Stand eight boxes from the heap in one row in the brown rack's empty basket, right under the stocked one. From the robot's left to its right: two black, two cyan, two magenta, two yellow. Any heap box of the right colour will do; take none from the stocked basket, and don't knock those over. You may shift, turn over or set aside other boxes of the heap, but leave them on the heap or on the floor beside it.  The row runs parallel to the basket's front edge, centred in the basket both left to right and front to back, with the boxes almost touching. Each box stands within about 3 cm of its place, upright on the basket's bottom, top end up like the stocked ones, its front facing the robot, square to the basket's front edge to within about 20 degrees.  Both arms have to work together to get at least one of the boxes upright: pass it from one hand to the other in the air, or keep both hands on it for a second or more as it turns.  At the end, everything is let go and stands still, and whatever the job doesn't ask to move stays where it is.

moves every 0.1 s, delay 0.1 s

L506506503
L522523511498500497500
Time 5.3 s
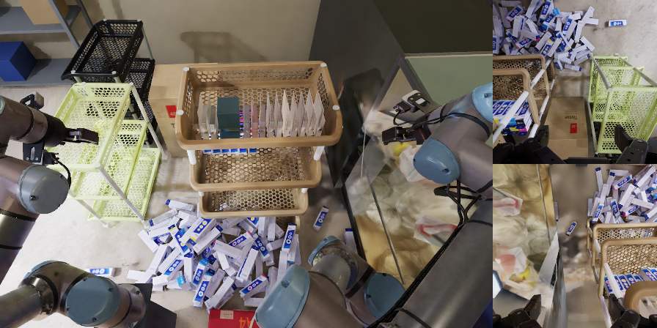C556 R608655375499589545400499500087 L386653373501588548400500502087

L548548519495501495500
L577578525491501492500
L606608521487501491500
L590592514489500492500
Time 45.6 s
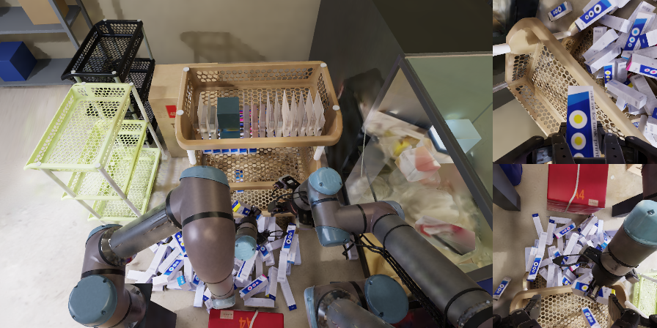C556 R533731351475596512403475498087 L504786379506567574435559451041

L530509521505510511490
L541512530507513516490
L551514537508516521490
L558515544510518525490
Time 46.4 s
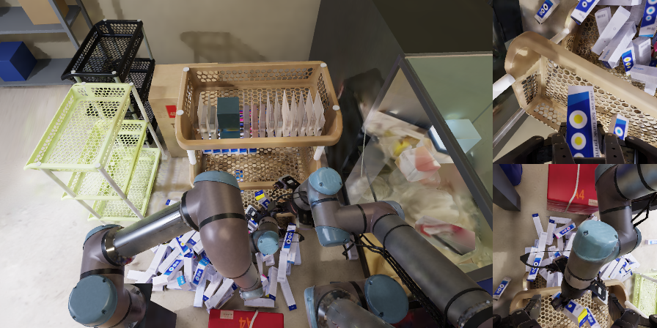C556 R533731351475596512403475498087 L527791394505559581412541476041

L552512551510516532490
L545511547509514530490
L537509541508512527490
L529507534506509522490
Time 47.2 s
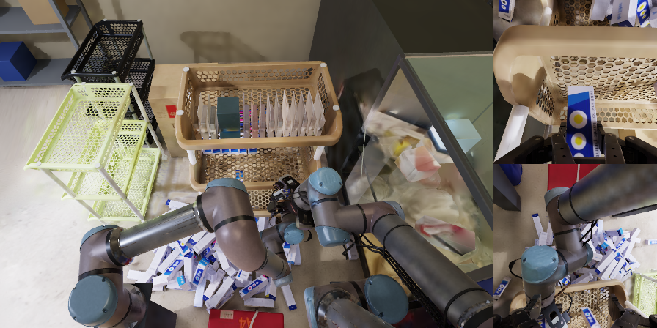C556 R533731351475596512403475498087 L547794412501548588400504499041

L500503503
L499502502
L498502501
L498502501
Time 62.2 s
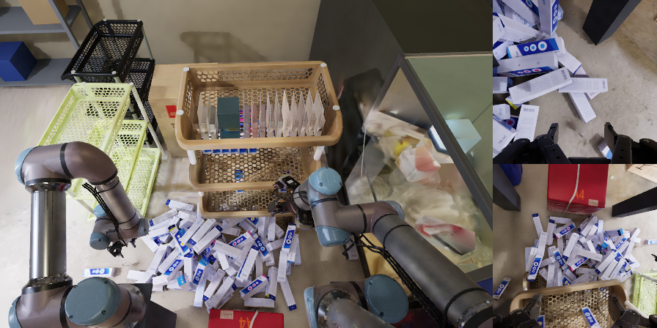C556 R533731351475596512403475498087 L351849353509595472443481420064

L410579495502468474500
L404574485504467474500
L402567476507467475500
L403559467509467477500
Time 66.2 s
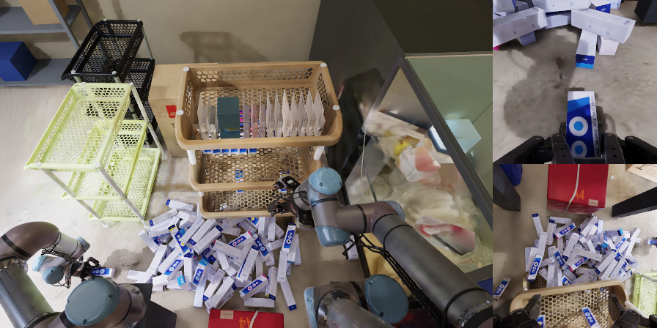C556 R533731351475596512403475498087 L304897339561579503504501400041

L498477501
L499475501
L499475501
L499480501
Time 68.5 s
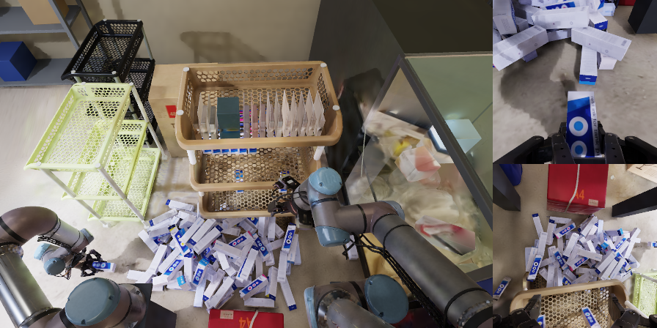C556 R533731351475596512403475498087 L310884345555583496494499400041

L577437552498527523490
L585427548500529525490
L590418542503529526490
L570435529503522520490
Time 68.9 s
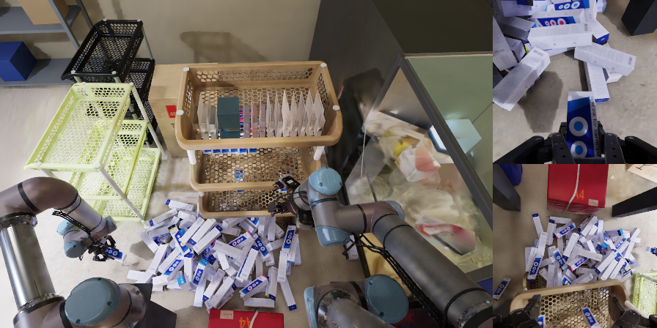C556 R533731351475596512403475498087 L328870357537592484473495404041

L570430522506521520490
L570426516508521519490
L572418511510522520490
L572413506511522519490
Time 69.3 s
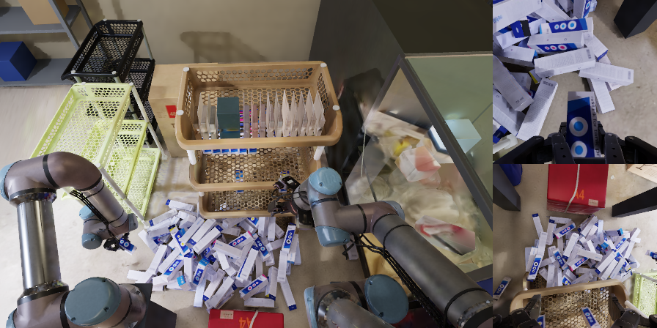C556 R533731351475596512403475498087 L346852363517597484456493410041

L566414501512520518490
L557421498512517515490
L545433496511514512490
L532450496508510508490
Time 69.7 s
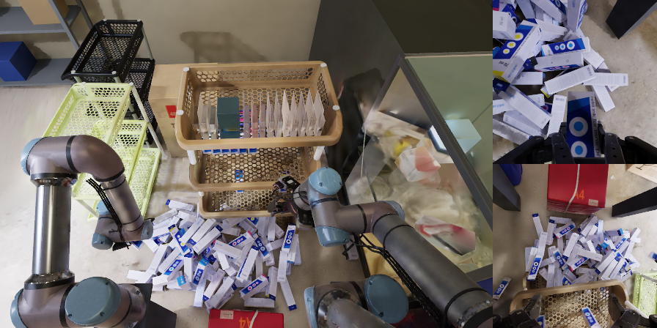C556 R533731351475596512403475498087 L362832364500600492442494419041

L520467496506507505490
L511481498503504503490
L505490499502502501490
L502496499
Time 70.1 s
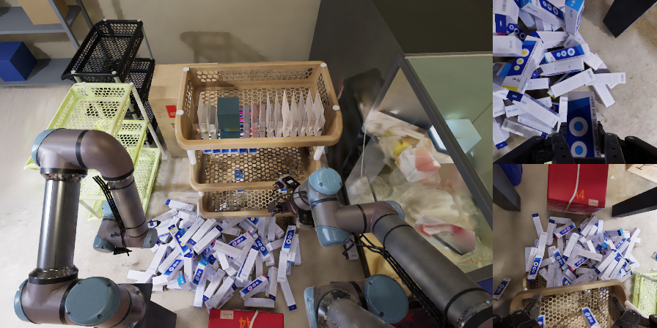C556 R533731351475596512403475498087 L368823363495600498437495422041

L501498500
hold
hold
hold
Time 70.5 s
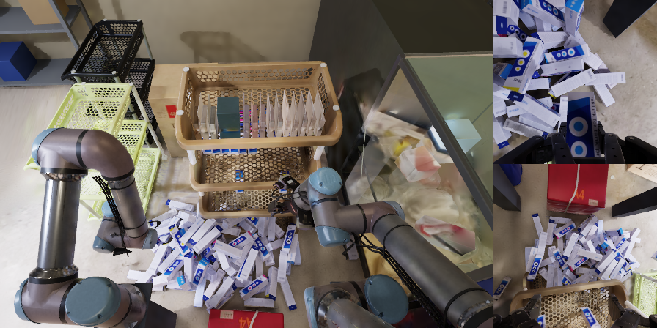C556 R533731351475596512403475498087 L369822363495600498437495423041

L503499502500501501490
L512497509500502502490
L526492519501504504490
L544487529501507506490
L564481539503509508490
L585476545504512510490
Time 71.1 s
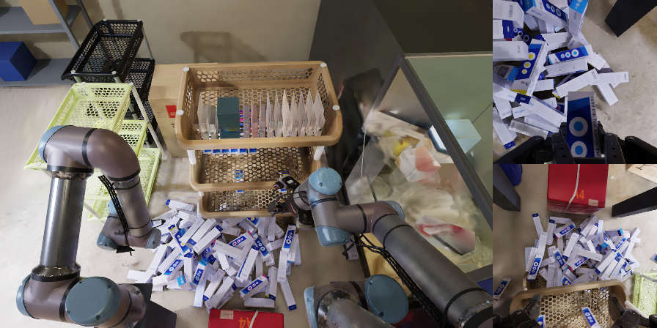C556 R533731351475596512403475498087 L375820366492600499435494425040

L605470546507514511490
L622466542509515512490
L599472530508512509490
L608470522510513508490
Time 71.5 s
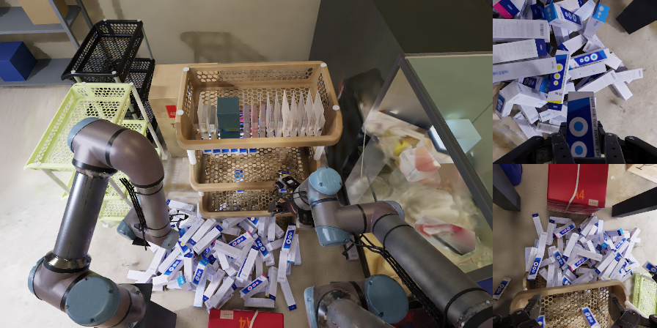C556 R533731351475596512403475498087 L398814376484599505427492432040

L616467513511514507490
L628463504513515506490
L603470500511512504490
L604469492511512503490
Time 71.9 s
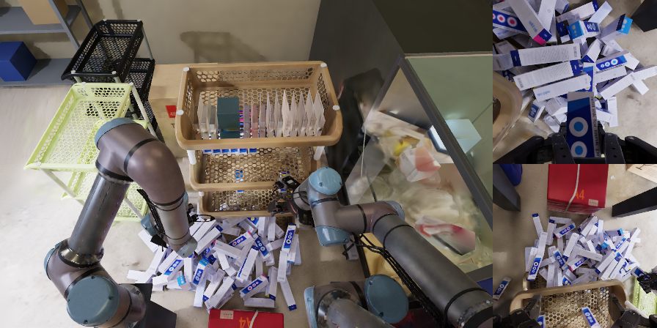C556 R533731351475596512403475498087 L425806380479596516421493440040

L600469485511511502490
L598470480511511501490
L588472477510510500490
L568478480508508500490
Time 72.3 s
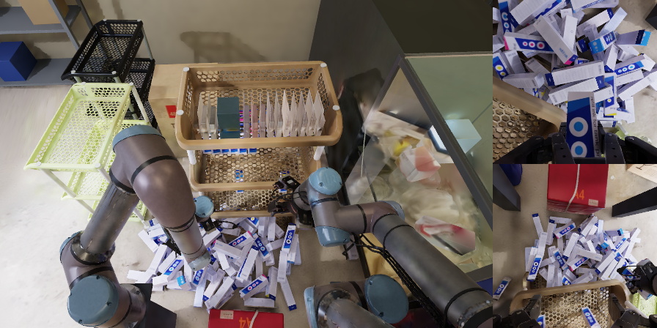C556 R533731351475596512403475498087 L449798376479594527415497447040

L545485485506506500490
L526491491503503500490
L513496496
L506498498
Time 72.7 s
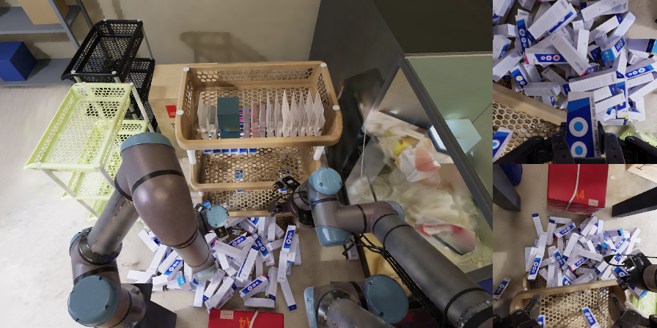C556 R533731351475596512403475498087 L462794372481593533412500452040

L503499500
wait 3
L507501507503503500490
L524504525508508500490
L547507549516516500490
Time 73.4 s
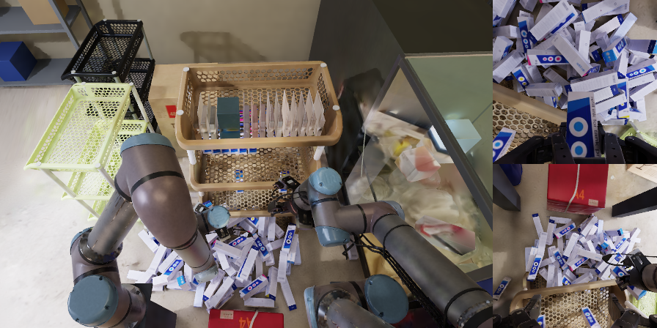C556 R533731351475596512403475498087 L464794372482592534412500452040

L570510574524524502490
L586511591532529505490
L570509574527524504490
L570508575531523507490
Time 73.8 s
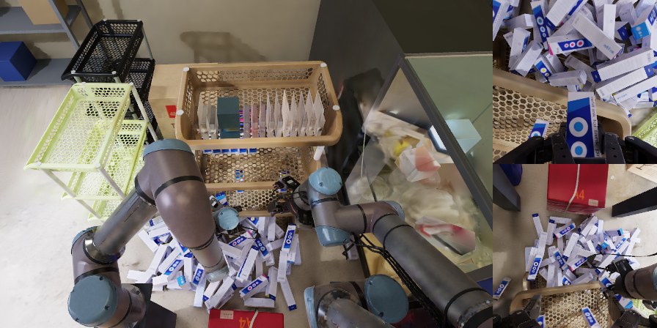C556 R533731351475596512403475498087 L479796387489585552405507469040

L564507570532521509490
L558507566534519511490
L547506556532516512490
L532505541526511510490
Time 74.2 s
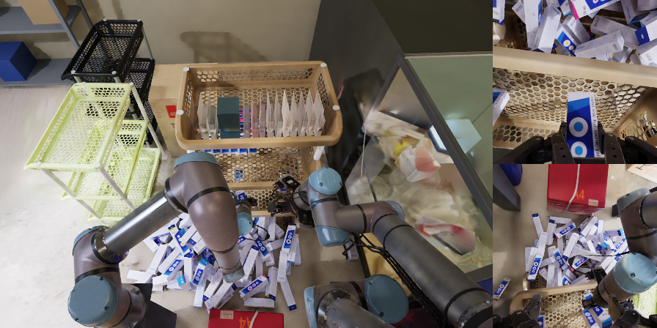C556 R533731351475596512403475498087 L496797404497567574401507489040

L518504525517506507490
L509503514510503504490
L503503507505501502490
L501502503503501501490
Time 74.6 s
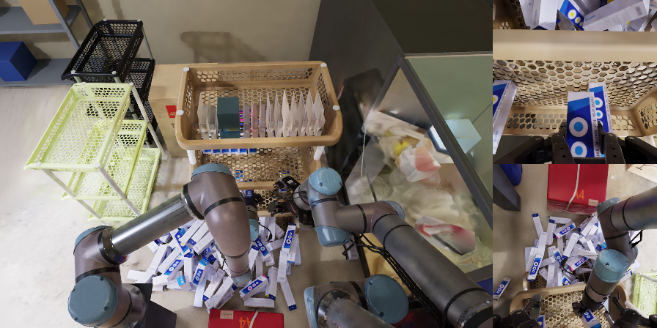C556 R533731351475596512403475498087 L503798412499553585400502497040

L500502501
hold
hold
hold
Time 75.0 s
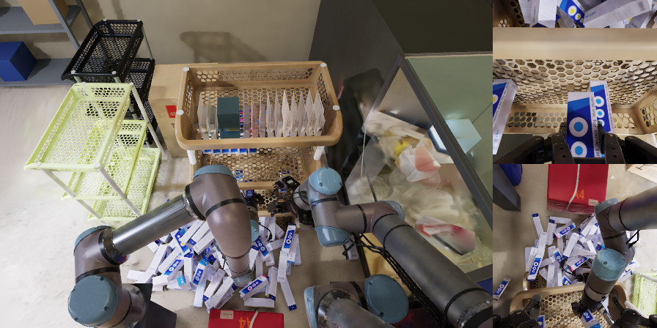C556 R533731351475596512403475498087 L503798412499552586400502498040

hold
hold
hold
hold
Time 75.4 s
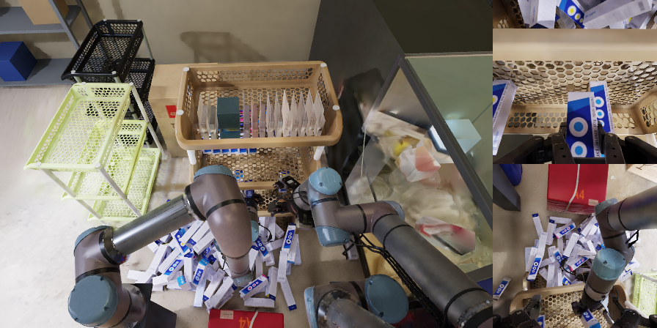C556 R533731351475596512403475498087 L503799412499552586400502498040

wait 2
L500505503498499500490
L499510506497499500490
L499516508495499500490
L498519510495500500490
L498522511494500500490
L499522511494500500490
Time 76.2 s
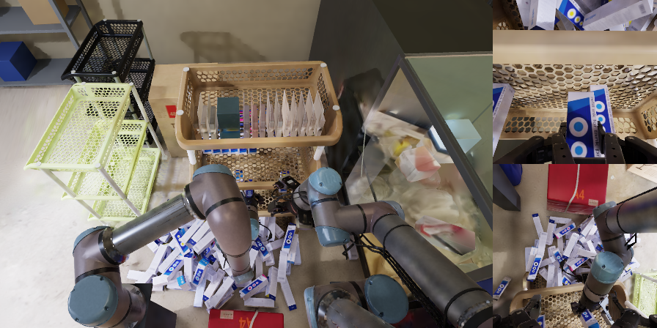C556 R533731351475596512403475498087 L503802414499554584400501498040

L499520510495500500490
L499520511495500500490
L498520512495500500490
L498519512495500500490
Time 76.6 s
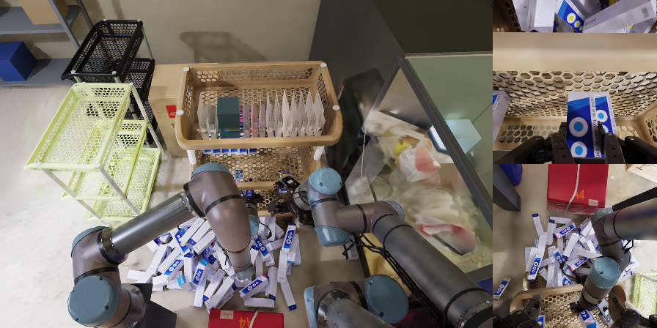C556 R533731351475596512403475498087 L503807416499558581400501498040

L498518514496500500490
L498516517
L498514518
L499512516
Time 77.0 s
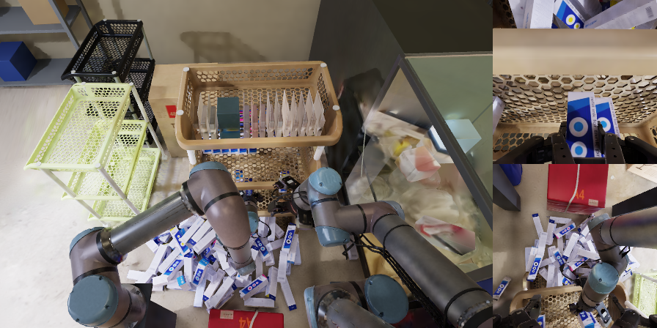C556 R533731351475596512403475498087 L502811419499561579400501498040

L499510514
L499509510
L499508506
L499506504500500500514
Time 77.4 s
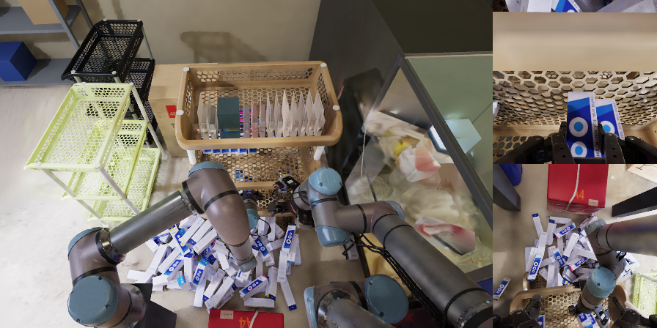C556 R533731351475596512403475498087 L502813423499561579400501498040

L499504502500500500512
L499503501500500500512
L499501501500500500512
L499501501500500500509
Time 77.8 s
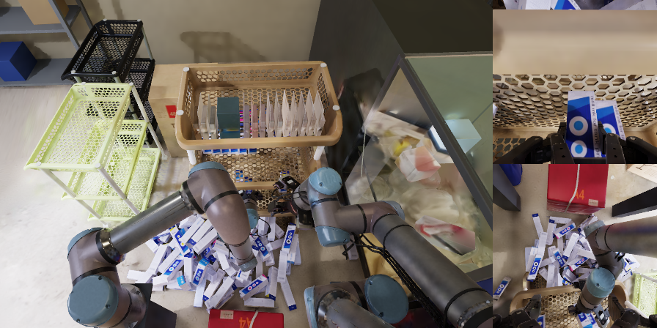C556 R533731351475596512403475498087 L502815423499561579400501498048

hold
L500503495498500500500
L500506489495500500500
L501508484493500500500
L502509480491500500500
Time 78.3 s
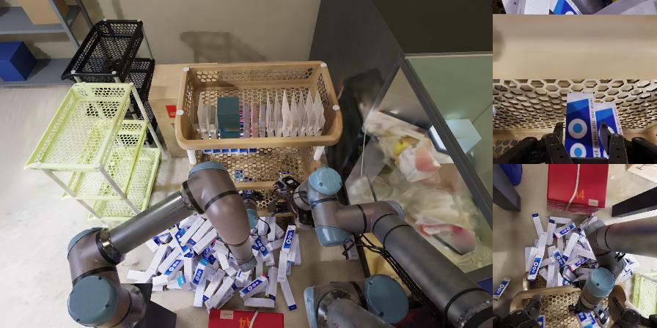C556 R533731351475596512403475498087 L502816422498562578400501497052

L503509478490500499500
L502510477490500499500
L502507482492500499500
L501506485493500499460
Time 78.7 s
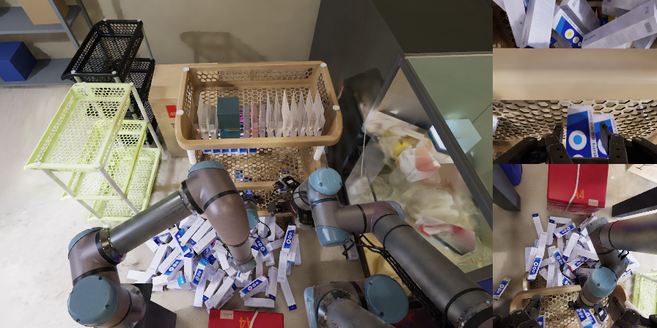C556 R533731351475596512403475498087 L502818417499568573400501497052

L501505488495500500460
L501505492496500500460
L501505494
L501506498499500500473
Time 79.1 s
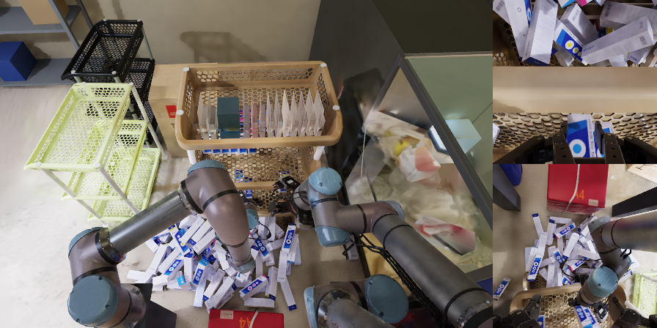C556 R533731351475596512403475498087 L502820414499572570400501497032

L501506501500500500488
L500505506
L500504511501500500500
L499502515502500500500
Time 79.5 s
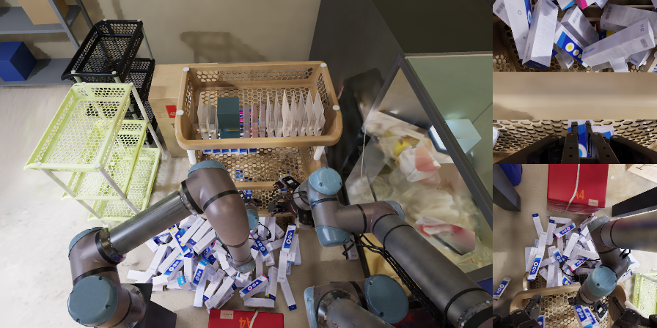C556 R533731351475596512403475498087 L503821414499572569400501497012

L498502518
L498501519503500500500
L498501519503500500500
L498501520503500500500
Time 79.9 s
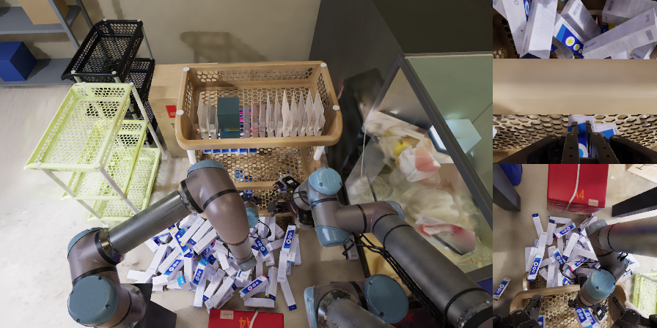C556 R533731351475596512403475498087 L503821418499571571400501497012

L498501520503500500500
L498501517
L498501515
L499499507
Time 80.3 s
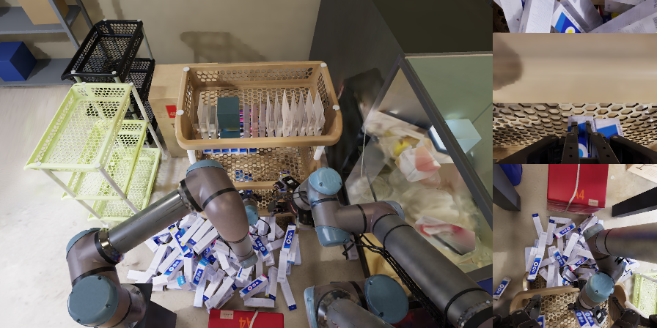C556 R533731351475596512403475498087 L503822423499569572400501498012

L499496501502500500500
L500492494503500500540
L500488490504500500540
L501488489503500500540
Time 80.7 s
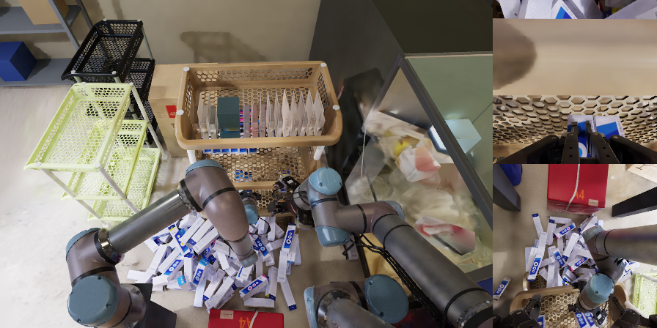C556 R533731351475596512403475498087 L502821423499568573400501498012

L501483490504500500540
L501481490505500500536
L501478491506500500522
L501476491506500500509
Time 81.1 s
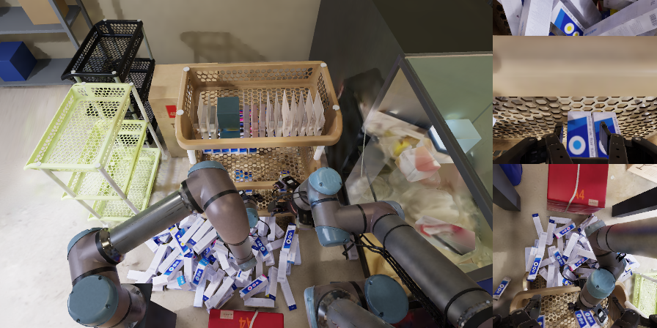C556 R533731351475596512403475498087 L502818421499566575400501498052

L501475491506500500509
L501478493505500500500
L501484495504500500500
L501489497
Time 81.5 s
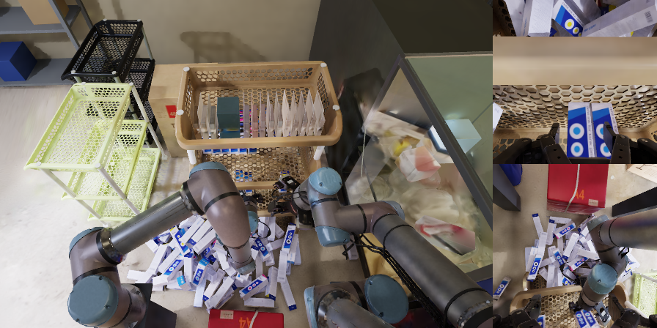C556 R533731351475596512403475498087 L502813419498562578400501498061

L500494499
L500496499
L500497500
L501498500
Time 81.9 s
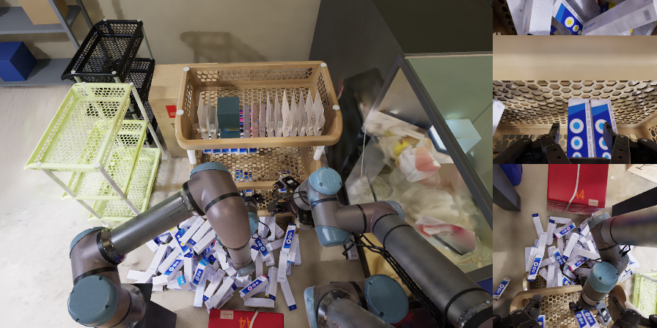C556 R533731351475596512403475498087 L502811418498561579400501498061

L501498500
L501498500
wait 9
L502500497498502503500
L507497487494508510500
L513493472487517521500
L515488454479527532500
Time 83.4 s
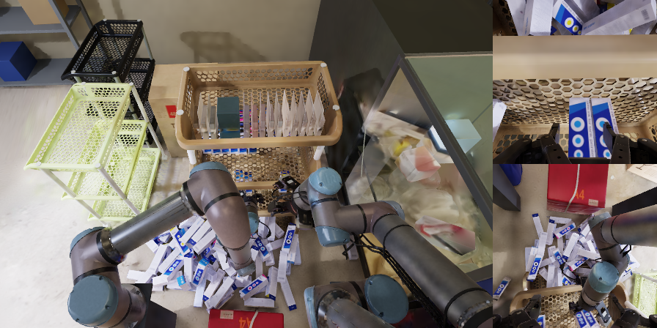C556 R533731351475596512403475498087 L503810417499562579400498500061

L512483435472537541500
L503479418467543547500
L490476407465546548500
L479474404465546546500
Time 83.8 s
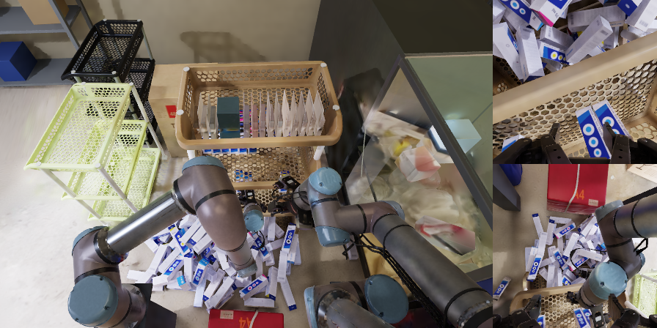C556 R533731351475596512403475498087 L506806403496575566409470529061

L471475412468541540500
L472480430475532530500
L478486453483521520500
L486492472490512511500
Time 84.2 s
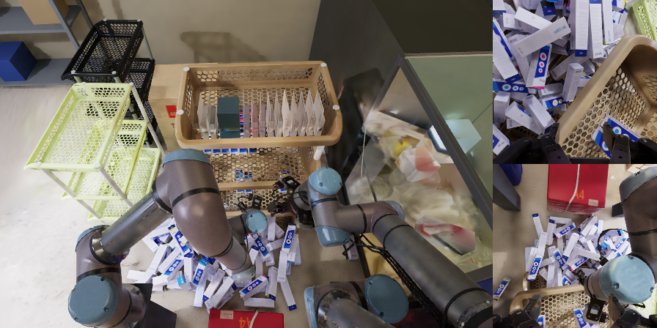C556 R533731351475596512403475498087 L500800383487587548440455566061

L492496485494506506500
L496498492497503503500
L498500496
L499500498
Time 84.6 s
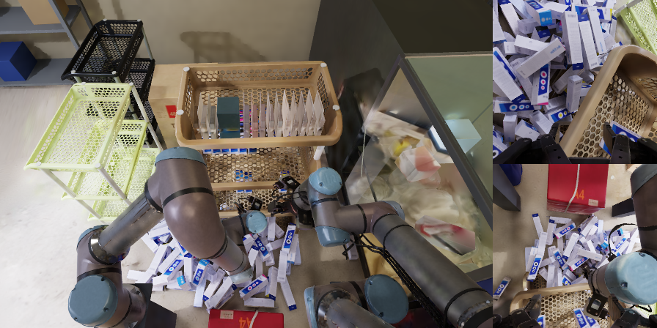C556 R533731351475596512403475498087 L498799378484589543448455573061

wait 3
L499504498499501501500
L497513496495505505500
L494526491490511510500
L490543486484517515500
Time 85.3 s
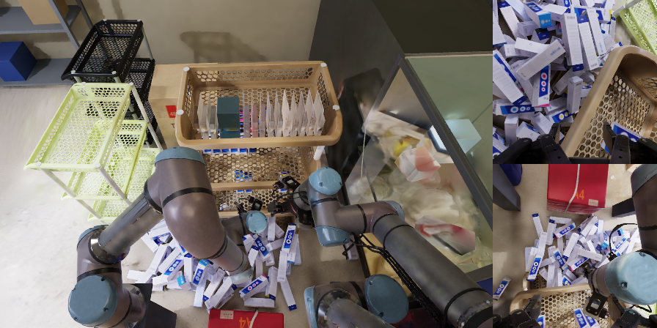C556 R533731351475596512403475498087 L497800377484589542450456575061

L485557480478524519500
L481568475472529522500
L477576469468533523500
L473579466464534523500
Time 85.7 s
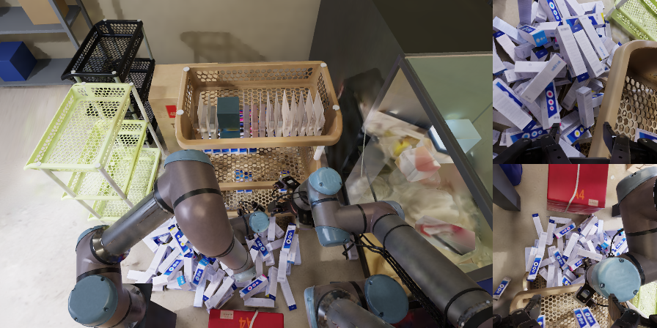C556 R533731351475596512403475498087 L494812373476592531471463588061

L471577463463534521500
L470572463463532518500
L471564465465529515500
L475553469470524511500
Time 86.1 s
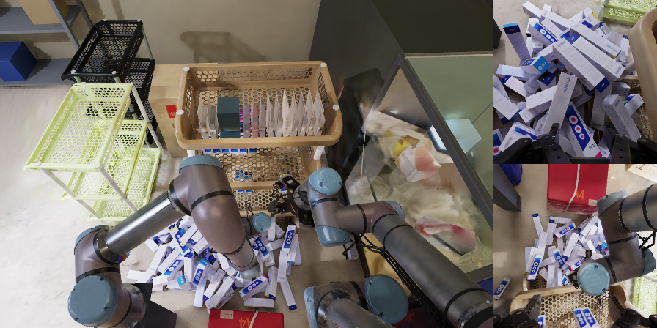C556 R533731351475596512403475498087 L488830365465593512503488599061

L480539476477518508500
L486526484485511505500
L491515491491506503500
L495509496495503501500
